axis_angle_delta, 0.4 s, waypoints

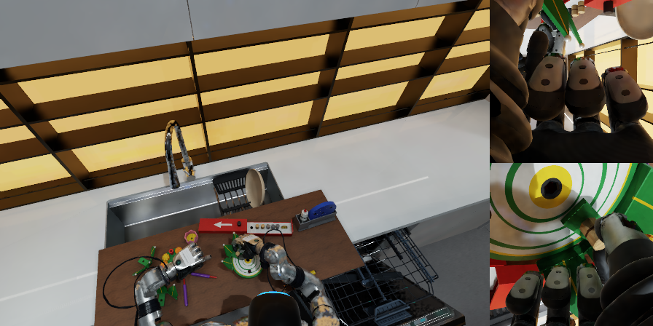R 268 98 109, -34 56 -75, -85 -53 -1, 18, tips 14 -91 142, 11 -119 140, 12 -90 92, 28 -90 92, 44 -95 87. L 226 208 151, 22 -45 -86, 48 -72 50, 21, tips -7 96 134, -8 129 134, 0 97 84, 14 99 85, 28 102 82. Camera -56 61 1038, 63 1 -78, 1 -100 -1

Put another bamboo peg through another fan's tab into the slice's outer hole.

right position: 1.4 -0.8 4.4; rotation: -0.83 -0.51 -0.23 4.9; gripper: 2.2; middle: 0.0 0.0 0.0
left position: -1.3 6.1 -0.2; rotation: -0.26 0.40 0.88 23.3; gripper: 2.5; thumb: 0.0 0.0 0.0; index: 0.0 -0.1 0.0
